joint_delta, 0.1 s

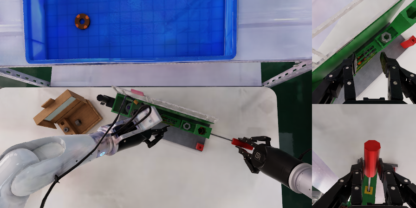R joints 84 -40 -97 77 -87 -34 -146, 420 -207 93, 26 35 -90, -95 26 -18, 22. L joints -83 55 71 -69 92 53 -60, 485 59 163, 26 -51 -82, -83 -55 8, 39. Camera 470 4 870, 10 11 -99, 5 -99 -11

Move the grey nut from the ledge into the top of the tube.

R500500500500500500500478 L538519488528470474600501
